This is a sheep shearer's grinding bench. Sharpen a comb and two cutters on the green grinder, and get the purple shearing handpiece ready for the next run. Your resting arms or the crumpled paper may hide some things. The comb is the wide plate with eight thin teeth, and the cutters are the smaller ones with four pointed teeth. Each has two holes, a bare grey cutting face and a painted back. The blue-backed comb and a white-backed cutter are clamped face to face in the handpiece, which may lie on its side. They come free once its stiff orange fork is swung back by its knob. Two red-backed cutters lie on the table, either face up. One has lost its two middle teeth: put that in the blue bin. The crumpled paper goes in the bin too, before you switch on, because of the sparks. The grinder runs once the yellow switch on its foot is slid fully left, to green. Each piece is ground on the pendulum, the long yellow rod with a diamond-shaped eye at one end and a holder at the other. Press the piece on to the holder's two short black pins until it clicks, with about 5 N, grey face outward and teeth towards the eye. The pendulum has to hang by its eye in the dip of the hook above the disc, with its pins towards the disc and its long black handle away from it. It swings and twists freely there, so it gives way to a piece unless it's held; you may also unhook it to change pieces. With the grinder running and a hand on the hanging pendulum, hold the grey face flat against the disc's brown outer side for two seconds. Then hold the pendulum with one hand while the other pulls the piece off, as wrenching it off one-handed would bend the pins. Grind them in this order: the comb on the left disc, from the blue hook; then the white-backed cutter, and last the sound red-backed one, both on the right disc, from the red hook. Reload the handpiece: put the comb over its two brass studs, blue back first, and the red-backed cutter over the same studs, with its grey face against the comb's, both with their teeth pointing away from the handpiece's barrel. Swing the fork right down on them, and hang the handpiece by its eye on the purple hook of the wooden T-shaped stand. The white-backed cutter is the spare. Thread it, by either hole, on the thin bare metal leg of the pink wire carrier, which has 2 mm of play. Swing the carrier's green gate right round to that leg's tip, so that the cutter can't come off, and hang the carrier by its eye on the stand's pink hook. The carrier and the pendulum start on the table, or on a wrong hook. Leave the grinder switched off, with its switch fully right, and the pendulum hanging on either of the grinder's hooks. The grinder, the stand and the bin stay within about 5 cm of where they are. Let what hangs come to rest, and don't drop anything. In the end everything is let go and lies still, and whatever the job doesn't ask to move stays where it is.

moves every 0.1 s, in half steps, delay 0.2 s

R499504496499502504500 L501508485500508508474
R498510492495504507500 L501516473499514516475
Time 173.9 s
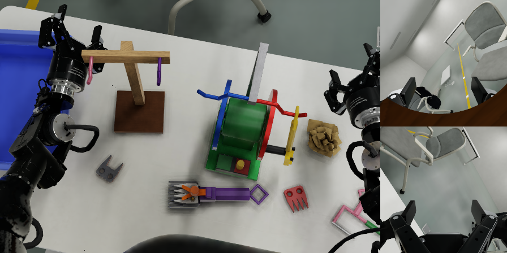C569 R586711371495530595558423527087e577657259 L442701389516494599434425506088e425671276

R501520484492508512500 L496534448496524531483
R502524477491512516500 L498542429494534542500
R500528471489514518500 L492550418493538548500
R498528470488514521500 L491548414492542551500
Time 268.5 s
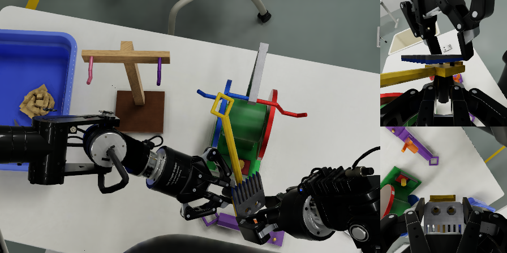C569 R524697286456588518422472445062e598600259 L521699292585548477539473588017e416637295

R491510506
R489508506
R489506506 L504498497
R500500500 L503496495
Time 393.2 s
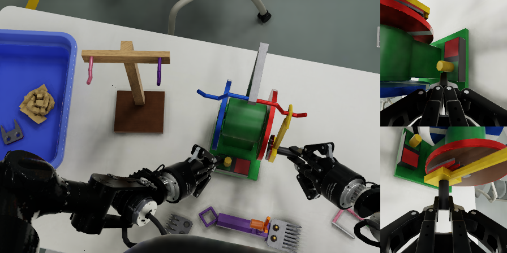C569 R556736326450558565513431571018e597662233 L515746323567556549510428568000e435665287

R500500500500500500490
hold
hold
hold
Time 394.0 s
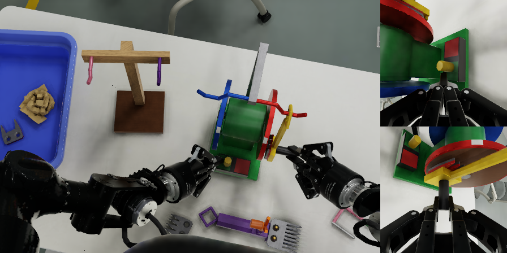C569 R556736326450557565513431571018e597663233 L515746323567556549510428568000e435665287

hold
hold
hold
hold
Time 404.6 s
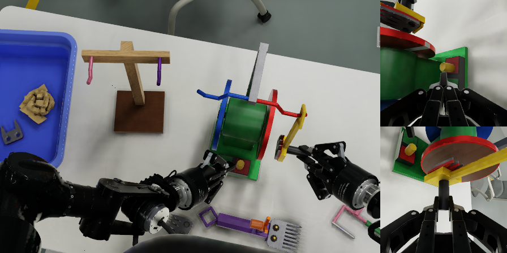C569 R561731324450557565513431571018e601659230 L522742318568556548510428569000e435666286

R522492500 L493492507
R515494501 L495498507
R511496502 L495500507
R507494503 L495500507
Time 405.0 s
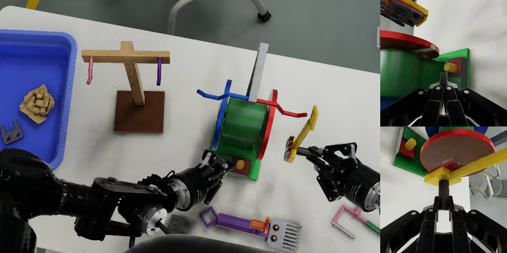C569 R565729323450557565512430571018e603658229 L521739318568556548510428569000e433664287

R507494503 L497500507
R505494503 L499500504
R503494504
R503496504
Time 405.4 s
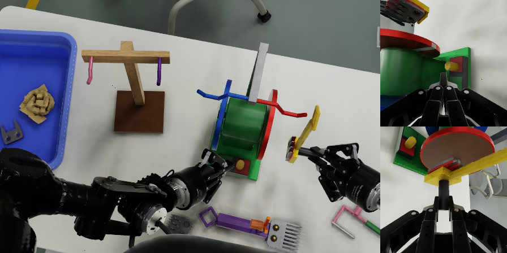C569 R566729323450557565513430571018e604657229 L521739318567556549510428569000e433664287

R502498502
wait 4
R512498498 L498494490491500496540
R522496496 L496488480480498494540
R526496487500498500490 L493478465467496490540
R522494479500494500490 L491470455461496488533
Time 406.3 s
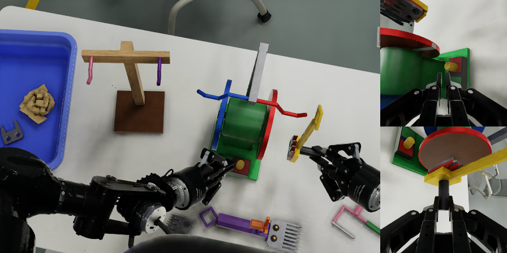C569 R567728323450556566513430570018e604657228 L520738317568557547508431572019e431663288

R498498468502488502490 L479464455454496487521
R472502461504484501490 L472464461452494485510
R441508453507478503490 L469462469454492487500
R427506453507476505490 L472466471455492489500
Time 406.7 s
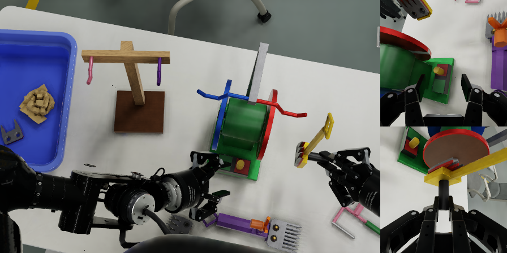C569 R569727319445555563509429570018e606656226 L518732308572562530500456590061e424659288

R419506461505478505490 L490472480464494491500
R414504468507480505490 L506478489474496491500
R426502478507484505490 L529486492484498493500
R439504482505486505490 L538496498493500497500
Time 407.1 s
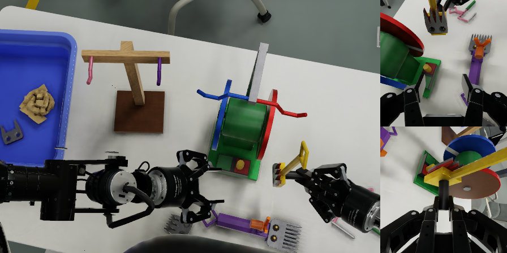C569 R555728311435551557500425567018e605657225 L515726303576563515493485599061e417654288

R457502490503490504490 L540498498
R468504492500494502490 L535498499
R483502497 L518498498
R491500498 L509498496
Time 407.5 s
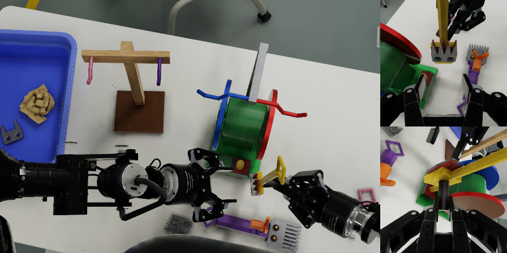C569 R544728308429547553497423564018e602660225 L521725303577563512492490599061e420655289

R496500499
R496500499
R496502499
hold
L514500499
L527502501
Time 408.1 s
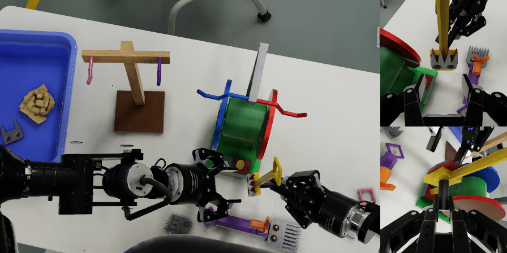C569 R543728307429547552497423564018e602660226 L523725303577562512493490599061e422656289

L531500502
L527500501498502498500
L518500500
L513498502
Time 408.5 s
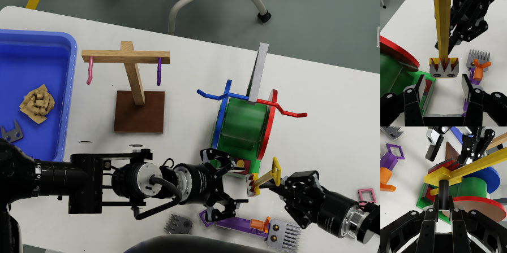C569 R543729307429547552496423564018e602660226 L527726303577563512493490599061e425657290

L508498498
L504498499
hold
hold
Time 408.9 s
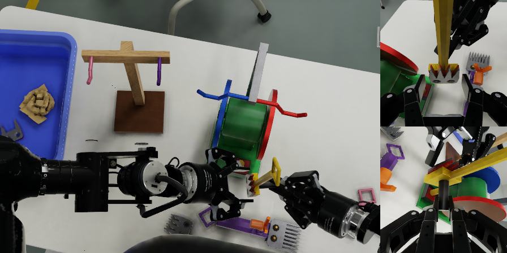C569 R543729307429547552496423564018e602660226 L529726303577562511493491599061e427658291

L500498500500500500460
L500500500500500500460
L500500500500500500460
L500500500500500500460
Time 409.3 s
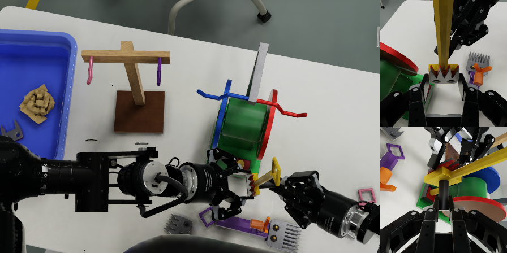C569 R543729307429547552496423564018e602660226 L529726303577562511493491599048e427658291

L500500500500500500460
L500500500500500500460
hold
hold
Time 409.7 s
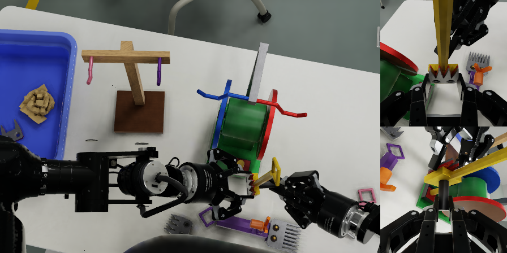C569 R543729307429547552496423564018e602660226 L529726303577562511493491599046e427658291

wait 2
L492498500
L484498499
L475500499
R504502499 L469502498
L469502496
L469502496
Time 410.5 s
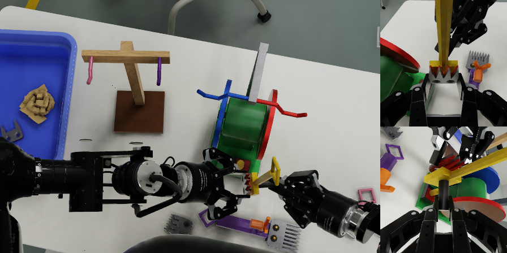C569 R542728308429547552497423564018e602660226 L526725303578562511493491599046e425657290

L481502496
L489504498
L497504496
L497504496
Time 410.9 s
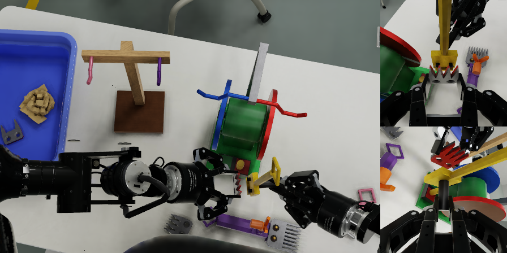C569 R543729308429547552496423564018e602660226 L522725303578562511493491599046e421655289

L497504496
L497504496
hold
hold
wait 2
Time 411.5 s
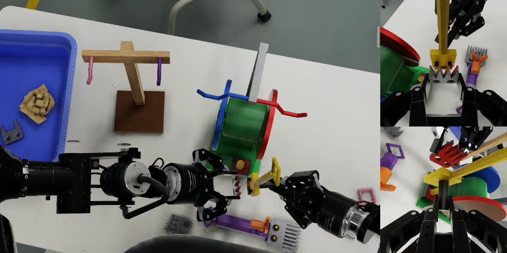C569 R543729307429547552496423564018e602660226 L522725303577562511493491599046e421655289

R520500506498504500490
R539502511496510501490
R568504525492518500490
R584502534490524500490
R584500542492524500490
R574500544492522500490
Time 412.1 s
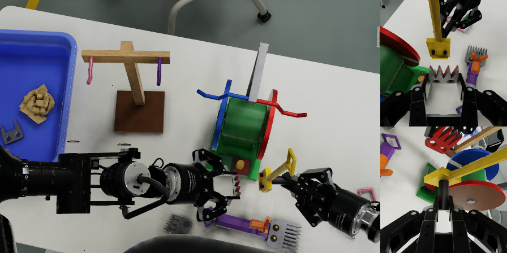C569 R552729310433549556503426568018e603659226 L522725303577562511493491599046e421656289

R553498542494520499490
R539496543496518499490
R516498538496512499490
R497498535498510498490
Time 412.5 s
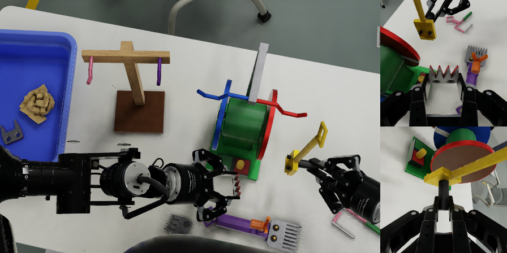C569 R565730318442553563513431571018e604658227 L522725303577562511493491599046e421656289

R482496524
R476494513
R479496508
R483496507
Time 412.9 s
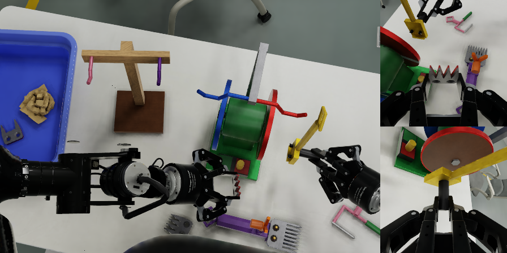C569 R566730323447555565517432571018e603658229 L522725303577562511493491599046e421656289

R489496504
R493496504
R496498503
hold
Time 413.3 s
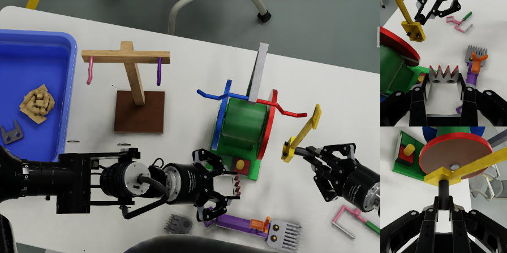C569 R563730323447554565517432571018e602659230 L522725303577562511493491599046e421656289

hold
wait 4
R496502501
R490504502
R486504503
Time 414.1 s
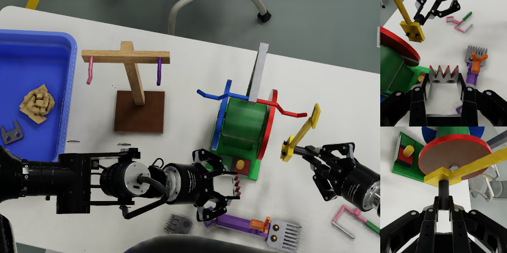C569 R563729324447554565517432571018e602659230 L522725303577562511493491599046e421656289

R487502505
R487502505
R487502505
R488502502
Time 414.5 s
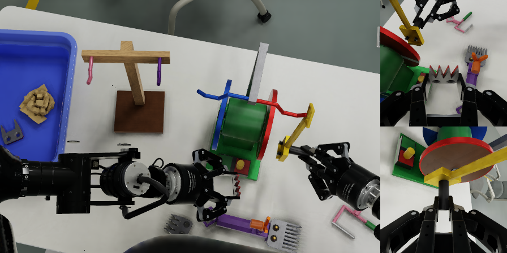C569 R561730324447554565517432571018e601660230 L522725303577562511493491599046e421656289

R489502504
R489506504
R489506504
R488508502
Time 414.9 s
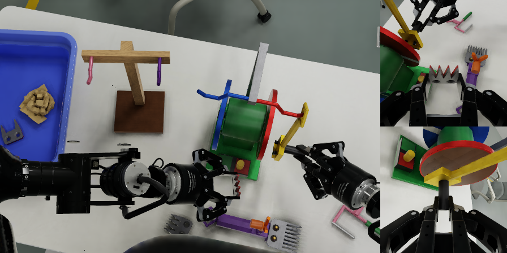C569 R558731325447554565517432571018e600660231 L522725303577562511493491599046e421656289

R488508502
R488508502
R491506504
R495508503
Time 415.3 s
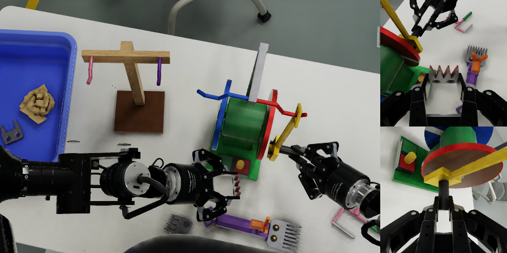C569 R556733325447554565517432571018e598662232 L522725303577562511493491599046e421656289

R498510502
R498510500
R496510501
R496512501
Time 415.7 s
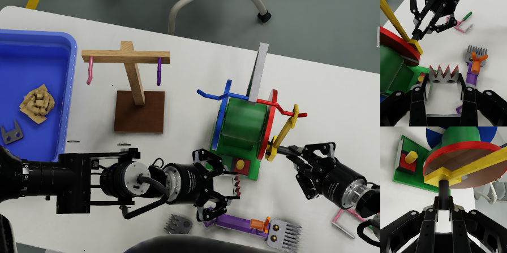C569 R556735326447554565517432571018e597663233 L522725303577562511493491599046e421656289

R496512501
R498508500
R500500500
R500500500
